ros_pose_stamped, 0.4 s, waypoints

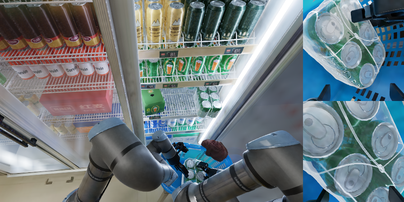R 320 -324 -204, 35 35 -87, 66 56 49, 87. L 298 -191 -142, -45 -49 -75, -62 -43 66, 87. Camera 73 2 890, 60 0 -80, -1 -100 0
right_pose: {position: {x: 0.3202, y: -0.3244, z: -0.2042}, orientation: {x: 0.401, y: 0.880, z: 0.239, w: 0.090}}
right_gripper: {position: 0.0875}
left_pose: {position: {x: 0.2975, y: -0.1907, z: -0.1416}, orientation: {x: 0.839, y: -0.412, z: -0.103, w: 0.340}}
left_gripper: {position: 0.0873}

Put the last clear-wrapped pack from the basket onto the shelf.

right_pose: {position: {x: 0.3203, y: -0.3242, z: -0.2050}, orientation: {x: 0.399, y: 0.880, z: 0.240, w: 0.090}}
right_gripper: {position: 0.0876}
left_pose: {position: {x: 0.2850, y: -0.1972, z: -0.1691}, orientation: {x: 0.839, y: -0.414, z: -0.103, w: 0.339}}
left_gripper: {position: 0.0876}
